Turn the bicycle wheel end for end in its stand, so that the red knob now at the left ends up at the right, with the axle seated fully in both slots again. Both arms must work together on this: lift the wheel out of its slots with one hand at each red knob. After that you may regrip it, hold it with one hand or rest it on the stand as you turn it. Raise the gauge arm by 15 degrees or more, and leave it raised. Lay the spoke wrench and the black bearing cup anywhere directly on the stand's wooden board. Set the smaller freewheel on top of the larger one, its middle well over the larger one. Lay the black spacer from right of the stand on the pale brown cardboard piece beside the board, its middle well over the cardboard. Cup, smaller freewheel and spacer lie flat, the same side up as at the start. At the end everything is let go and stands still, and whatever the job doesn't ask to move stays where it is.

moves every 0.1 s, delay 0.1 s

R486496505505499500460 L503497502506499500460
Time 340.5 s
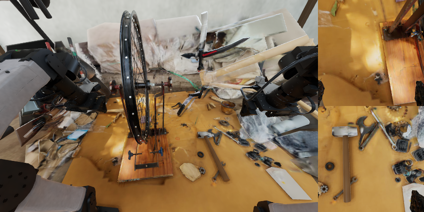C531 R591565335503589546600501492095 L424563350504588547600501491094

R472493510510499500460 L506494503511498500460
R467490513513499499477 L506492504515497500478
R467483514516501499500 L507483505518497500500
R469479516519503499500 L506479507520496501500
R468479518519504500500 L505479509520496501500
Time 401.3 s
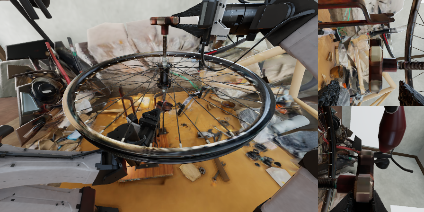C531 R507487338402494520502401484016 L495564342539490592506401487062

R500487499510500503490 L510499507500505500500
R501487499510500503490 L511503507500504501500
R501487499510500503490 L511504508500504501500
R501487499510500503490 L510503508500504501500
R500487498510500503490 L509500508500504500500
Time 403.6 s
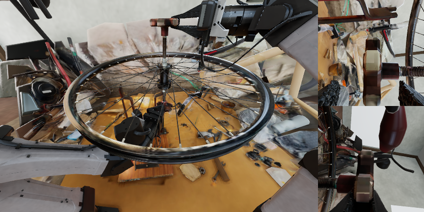C531 R507488338402495520502401484016 L499563347543490590505401486062

R501484497510500504490
R501484497510500504490 L500500500500500500460
R501484497510500504490 L500500500500500500460
R501484497510500504490 L500500500500500500460
R501484497510500504490 L500500500500500500478
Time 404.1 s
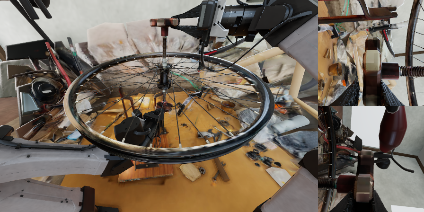C531 R507488338402495520502401484016 L499563347543490590505401486019

R502484497510500504490 L500502500500500501485
R502484497510500504490 L500502500500500501485
R501484497510500504490 L500502500500500501485
R501484496510500504490 L500502500
R501484496510500504490 L500502500
R502484497510500504490 L500502500
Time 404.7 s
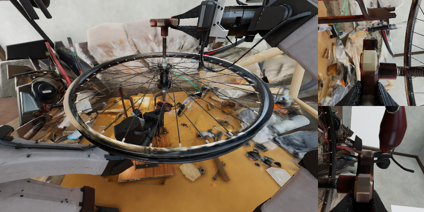C531 R507488339402495520502401484016 L499563347543489590504401486016

R502484496510500504490
R502483496510500504490
R501484495510500504490 L500502499
R501483495510500504490 L501502499
R502483495510500503490 L501502499
R502483496510500503490 L501502499
R502483496510500503490 L501502499
R502483495510500503490
R501483495510500503490 L501502499
R501483495510500503490
R501483495510500503490
R502483495510500504490
R501490499507500502490 L498489499502500496490
R499497502504499501490 L497477498505501492490
R499496502504499501490 L497478498505501492490
R499496501504499501490 L497478497504501492490
R498486500506500505490 L488469499506499495490
R498477498507502510490 L478460501507496498490
R497465498508504516490 L463446503509493502490
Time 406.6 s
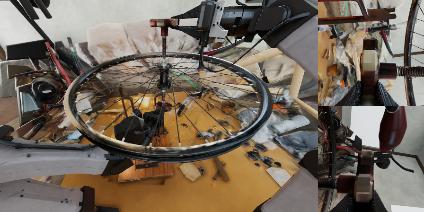C531 R506488339402494520503401484016 L498562347542489590505401486016

R497455496508507521490 L451434504510490506490
R499459495508506518490 L461440502509492504490
R501462496506507517490 L464441501509493504490
R502467499504507517490 L466444500508493503490
R501468502502508518490 L462445501508493504490
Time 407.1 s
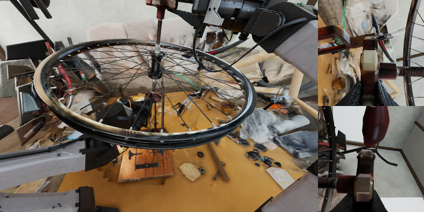C531 R505479338405478523517404479016 L486551350537489592518403481016

R500468503501508520490 L458442500509491505490
R501468502501508520490 L457440498509491506490
R502469502500507520490 L457439497509491506490
R502470502499507521490 L457437496510492506490
R501472503498507521490 L456437495510491507490
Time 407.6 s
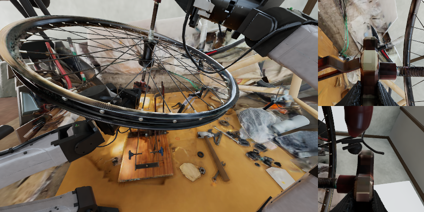C531 R503471339412463530531408478016 L475539352532491594532408480016

R500474505497506521490 L455437494511491507490
R500477506496506521490 L455437492511490507490
R499479508495505521490 L454436491512490508490
R498482511493504521490 L453437491512489508490
R497484514492503521490 L452436490512488509490
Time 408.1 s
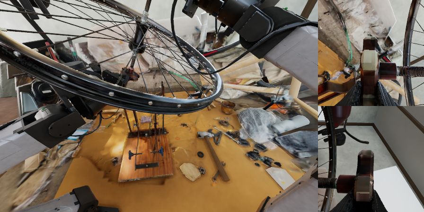C531 R503462338423448537546415475016 L465525353530491595547414477016

R497486518490503522490 L451435490513486510490
R498488520490503521490 L454436491514486509490
R498488520490503522490 L455433491515486511490
R499488518490502523490 L455429490516486512490
R499490513493501519490 L463437487517488509490
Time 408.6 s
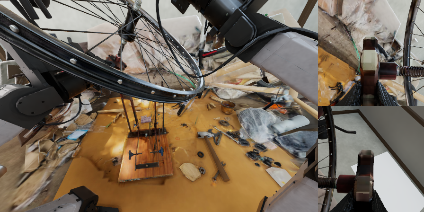C531 R502458341437437545560423477016 L453514355525494597561423480016

R500490509494500517490 L467438485518488508490
R499491510493500518490 L466434484519488509490
R500491509495499516490 L469437484518489508490
R500491509495499519490 L467430483520488511490
R499493507495499517490 L469434482520489509490
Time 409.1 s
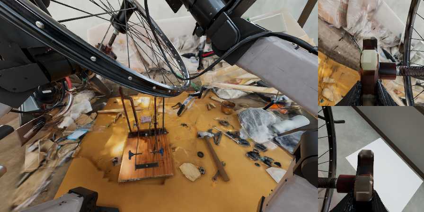C531 R501456344449432552570432479016 L446505356521496598571432482016

R500494509492499521490 L466426482521487514490
R499495508494498517490 L471434480521488511490
R500497509493498521490 L469429480521487514490
R499501511491497522490 L468429479521486516490
R499501510493497519490 L472434479520488514490
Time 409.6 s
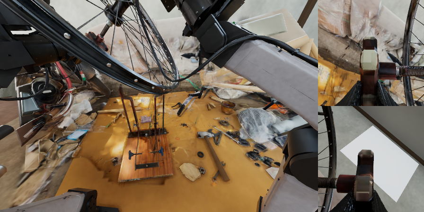C531 R501455346463429560580442481016 L439496358518496598580443483016

R499503511491496520490 L473435478521487514490
R499507514489496521490 L474437478520486516490
R499511516486495525490 L473433478520485520490
R500517519485495526490 L475436478520485521490
R499521520484494526490 L477441478519485521490
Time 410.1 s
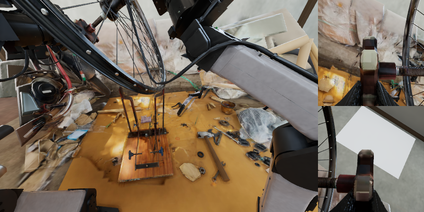C531 R502458350480433572589457486016 L434488359512497599590458487016

R500526522483493524490 L480449479518485520490
R499530524482492524490 L483453480517486519490
R498536526481491522490 L486463483515486518490
R499542529479491522490 L489469486514486518490
R500547530479491521490 L491477489512487516490
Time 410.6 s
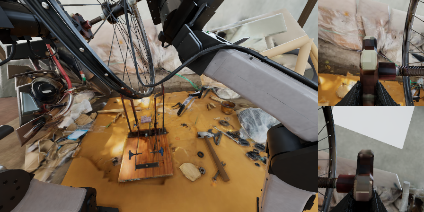C531 R503468356494448585596475492016 L431485360507498600597476493016

R502550530479491518490 L494485493510488514490
R501543525483491515490 L495485492510490511490
R500542521484491514490 L495486490511491510490
R499540518485490514490 L495484488513491511490
R499537514487490514490 L495481486514492511490
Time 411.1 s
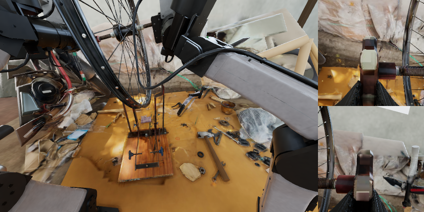C531 R507484366500471596599484495017 L433496366502508600599485499016

R499538514487491514490 L495482488513492511490
R499539515486491514490 L496484491513493511490
R499539514486492514490 L496485492513493510490
R498542515486492514490 L496489494513494510490
R498543515486492514490 L496490495512494511490
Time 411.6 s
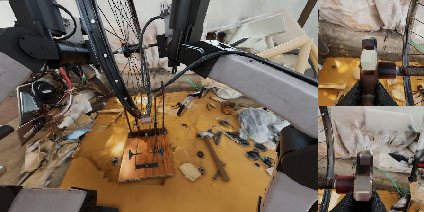C531 R510500372500491600599487498017 L435509370499516599599489502016

R497543514487492514490 L496490496512495511490
R497539512488493514490 L496487497513495511490
R496534509489494514490 L495483496514496510490
R496526507491494514490 L495476494516496510490
R495520505494494514490 L494470493517496510490
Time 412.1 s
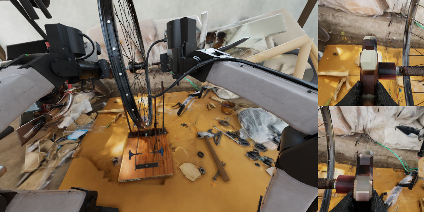C531 R512518378499510599599490502016 L437525375498526597600492504016

R494516505496495514490 L492466493517496510490
R493512504497496513490 L492463492517496510490
R494507503498497513490 L493460492518496509490
R494504503499497512490 L492458492519496509490
R493504503499497512490 L491459492518496508490
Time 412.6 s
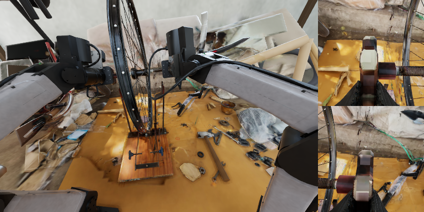C531 R513525380498518598600492503016 L438532376498529596600494504016

R491506504499496512490 L491459492518496508490
R491507504499496512490 L490460493517496509490
R491506505499497512490 L490461493517496509490
R491503504500497512490 L490458492517496508490
R491500503501497512490 L490455492518496508490
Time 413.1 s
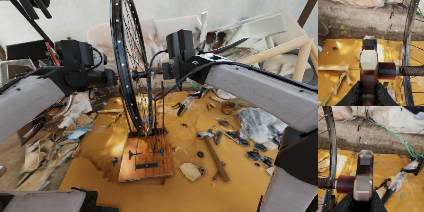C531 R513528381498521598600493503016 L438534377498529596600495504016

R490499504502496512490 L489454491518496508490
R490499503502496512490 L489454491518496508490
R490498503502496511490 L490454491518496508490
R490496503502497511490 L490453491518496507490
R491494503503497511490 L490452491519496507490
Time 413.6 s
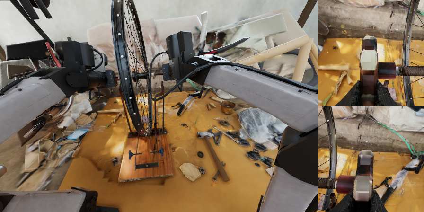C531 R513530381498522597600493504016 L438535377497530595600495504016

R491494502503497511490 L490451491519496507490
R491494502503497511490 L490452491519496507490
R490494503503497511490 L490452491518496507490
R491494503503497511490 L490452491518496507490
R491495503503497511490 L490452491519496507490
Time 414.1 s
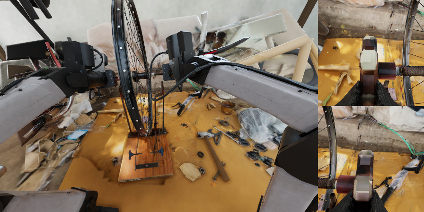C531 R513530381498522597600493504016 L438535377497530595600495504016

R491494502503497511490 L490452491518496507490
R490494502503497511490 L490452491518496507490
R490494502503497511490 L490452491519496507490
R491494503503497511490 L490452491519496507490
R491494503503497511490 L490452491518496507490
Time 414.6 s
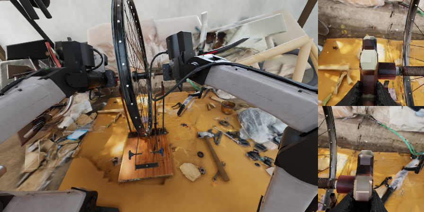C531 R513530381498522597600493504016 L438535377497530595600495504016

R491494503503497511490 L490452491518496507490
R491494503503497511490 L490452491518496507490
R491494503503497511490 L490452491518496507490
R490494502503497511490 L490451491518496507490
R491494502503497511490 L490451491518496507490
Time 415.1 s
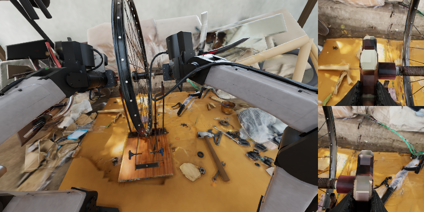C531 R513530381498523597600494504016 L438535377497529596600496504016

R492493502503497510490 L491453492518496506490
R493492502503498509490 L492455493517497505490
R493492502503498508490 L492456493517497505490
R493491502503498508490 L493456494517497504490
R494491502504498508490 L493457494517497504490
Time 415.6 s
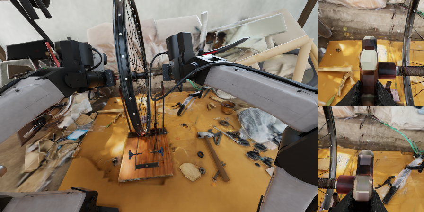C531 R512530381496523597600496505016 L438534376496528596600498505016

R494491502504498508490 L493457494517497504490
R493492502503498508490 L493457494517497504490
R494504501503497510490 L495467493516497507490
R495516500503497513490 L497477493516496509490
R496528500503497512490 L497486493516496508490
R497528499505498510490 L497488494516497506490
R496518499505499505490 L496488496513499504490
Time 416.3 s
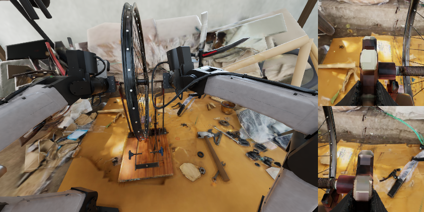C531 R512542381494527596600502506016 L438542376493530595600504506016

R496510498503499501490 L496487496510499502490
R497517498498499498490 L496496497504499502490
R496524500495500496490 L496505499500500502490
R496529501494500494490 L495511500498500502490
R496533502492500493490 L496516501496500502490
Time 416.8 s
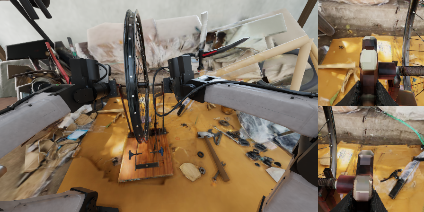C531 R512545381493524597600502506016 L438544376493528596600503506016

R496537503491500493490 L497519502494500502490
R496540504490500493490 L497520502494501503490
R496542505490500493490 L496522503493501504490
R495544505489500493490 L497524503492501504490
R495546506488500492490 L497526504491501504490
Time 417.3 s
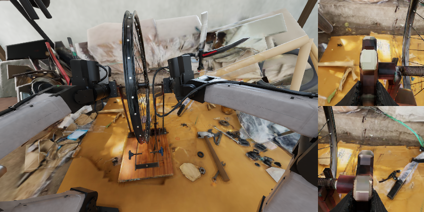C531 R512544381494524597600499507016 L438546376494529595600501506016

R495546503488500492490 L497526501491501504490
R496546500488500492490 L497526497492501504490
R496546500488500492490 L497526497491501504490
R496546500488500492490 L497526497491501504490
R496546500488500492490 L497526497491500504490
R496546500488500492490 L497526497491500504490
R496545500489500492490 L497526497491500504490
R496545500489500492490 L497526497491501504490
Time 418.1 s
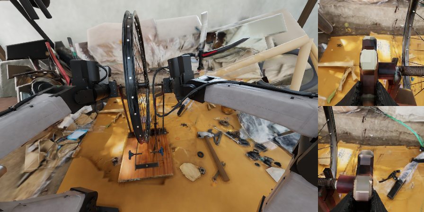C531 R512545381494523597600499506016 L438546376494529596600501506016

R497544500489500492490 L497526497491500504490
R496544500488500492490 L497526497491500504490
R496544500488500492490 L497526497491500504490
R497544500488500492490 L497526497491500504490
R496544500488500492490 L497526497491500504490
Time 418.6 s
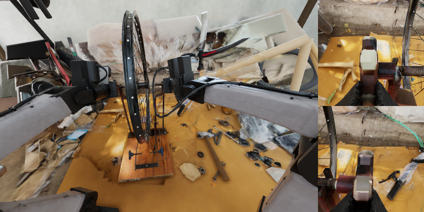C531 R512545381494523597600499506016 L438546376494528596600501506016

R496544500488499492490 L497526497491500504490
R496544500488499492490 L497526497491500504490
R496544500488500492490 L497526497490500504490
R496544500488500492490 L497526497490500504490
R496544500488500492490 L497526497490500504490
R496544500488499492490 L497526497490500504490
R496544500488499492490 L497526497490500504490
R496543500488500493490 L497525497491500504490
R497544500488500492490 L497525497491500504490
R497543500488500492490 L497524498491500504490
R497544500488500492490 L497523497491500504490
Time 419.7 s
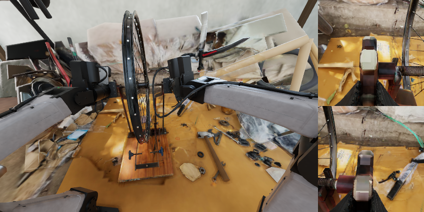C531 R512545381494523597600499506016 L438546376494528596600501506016

R497543500488500492490 L497523497491500504490
R497539500489500493514 L497511498495500503514
R497535500490500494506 L497499498500500502506
R497531501492500495500 L497486499505499500500
R499528501493500494500 L499460502515499495500
R500529501492500493534 L499457502516498493535
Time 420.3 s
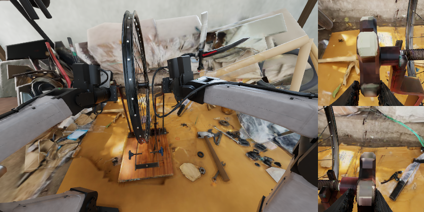C531 R512544381494522597600502506023 L437551375494534594600508504022

R500530501491500493534 L499458502516498492535
R500531501491500492518 L499458502516498492518
R500532500490500491500 L499459502515498492500
R500533500490500491500 L499460501515498492500
R501534500490500490500 L500460501515498491500
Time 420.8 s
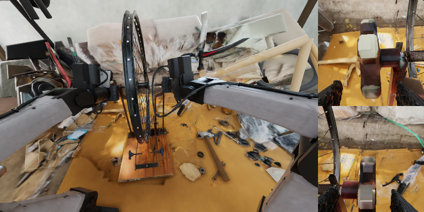C531 R511543382493520598600504506056 L437550375494533594600509504057

R501534485490500490500 L500460486515498491500
R502534470490500490500 L501460471515498491500
R504532467490500490500 L501461468514498491500
R516521463492502492500 L495466462512497492500
R528517462493504492500 L489475462509496492500
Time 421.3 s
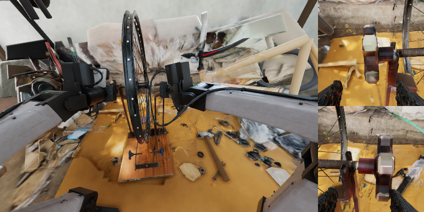C531 R508547374489522597599504510056 L437545368496527596600508502057

R530522462492505491500 L486483463507495492500
R537531477489509491483 L481482463507496492500
R543543492485513492483 L476482464507496492500
R550555502481516492490 L474483464506497493500
R556562504478518492500 L487484475506500493500
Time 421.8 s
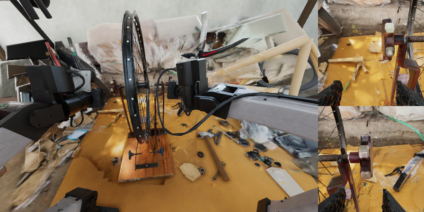C531 R516544365491520598599511507040 L429543353491525596600507507057

R560561503477518492500 L500485487506502494500
R559558499478518493500 L507485496506503494500
R559557497478517494500 L507485500506503494500
R558557495477517494500 L506483500507502494500
R556556494477516495500 L505482500508501494500
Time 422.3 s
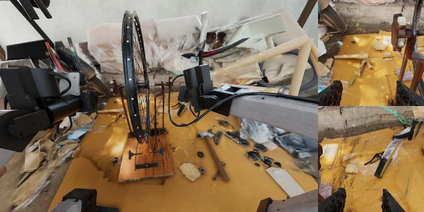C531 R533554370508532595598517486039 L426543348491526596599507508057

R555557493476516496500 L504481500508501494500
R554559492475515496500 L504481500508501493500
R553561491474514496500 L504480500508501493500
R551563491473514497500 L503479500508500493500
R550566490472514497500 L503479500508500494500
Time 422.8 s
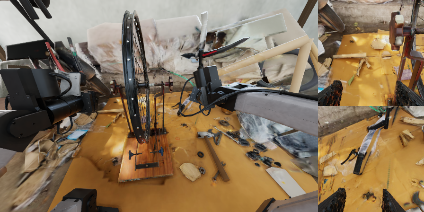C531 R550561373522541588592523467039 L427544348492527596600507507057

R549567490472514497500 L503479500509500494500
R549566489472514498500 L503479500509500493500
R550564488472514499500 L502478500509500493500
R548562487472514500500 L502478500509500493500
R548560487472514500500 L503478500509500493500
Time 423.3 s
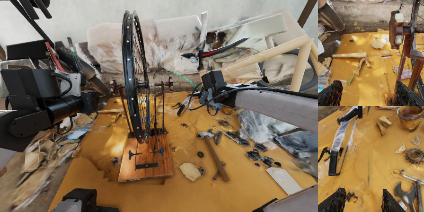C531 R566572376534553578582523448039 L427544348492527596600507506057

R547555486473514501500 L503478500509500494500
R546550485474513502500 L503478500509500494500
R547548484474514503500 L502478500509499494500
R546549483474514504500 L502478500509499494500
R546550482473514504500 L501478500509499493500
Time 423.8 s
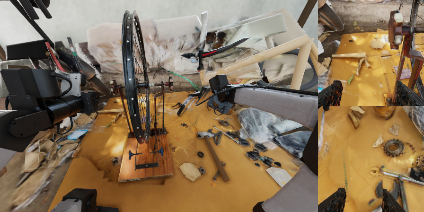C531 R583583379542565564570522432039 L427544348492527596600507506057

R546552479473514505500 L501478500509499493500
R545551477473514505500 L501478500509499494500
R544551476473514506500 L502478500509499494500
R543550475472514506500 L502478500509499493500
R542550474472514507500 L501478500509499493500
